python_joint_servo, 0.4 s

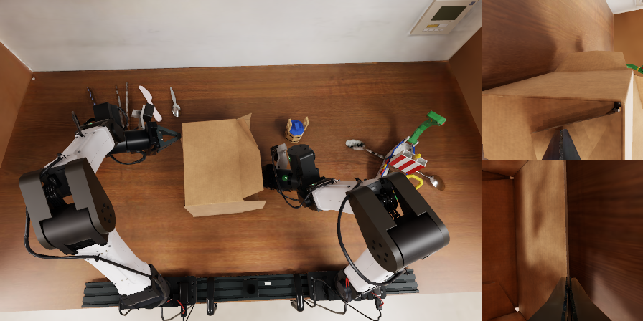R joints 21 106 34 27 -38 43, 314 -17 32, 30 77 -55, 4 -59 -81, 3. L joints 14 115 77 -40 64 1, 416 205 113, 30 -85 -43, -4 -46 89, 0. Camera 67 31 793, 36 -2 -93, -3 -100 0
right.servo_j([0.369, 1.852, 0.601, 0.473, -0.659, 0.758])
right.gripper.move(0.003)
left.servo_j([0.249, 2.015, 1.335, -0.706, 1.118, 0.017])
left.gripper.move(0.000)

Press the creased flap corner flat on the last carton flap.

right.servo_j([0.371, 1.852, 0.599, 0.477, -0.661, 0.759])
right.gripper.move(0.000)
left.servo_j([0.237, 2.058, 1.264, -0.588, 1.215, -0.099])
